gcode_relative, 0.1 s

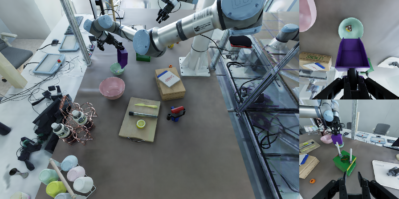R 340 -287 291, 63 33 -71, 46 -89 -1, 42. L 635 49 241, -58 -30 -75, 46 -89 0, 23. Camera 397 1114 1000, 1 -59 -81, -100 -2 1

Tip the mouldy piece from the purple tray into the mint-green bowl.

T1 G91 G1 X0.0 Y0.0 Z0.0 A0.0 B0.0 C0.0 S42.3
T2 G91 G1 X0.0 Y0.0 Z0.0 A0.0 B0.0 C0.0 S0.0
